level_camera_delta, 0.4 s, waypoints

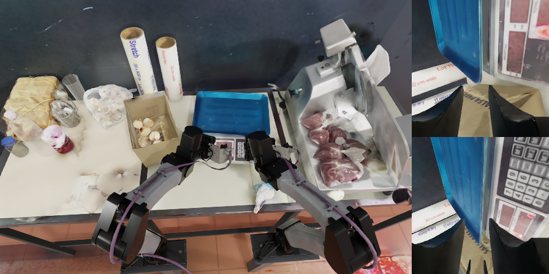R 150 782 491, 8 56 83, -2 83 -56, 30. L -31 786 511, 40 54 74, -7 82 -56, 31. Camera 939, -1 84 55, 100 1 0

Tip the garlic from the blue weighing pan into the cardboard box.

R500495496500502501501 L499492492501499499501
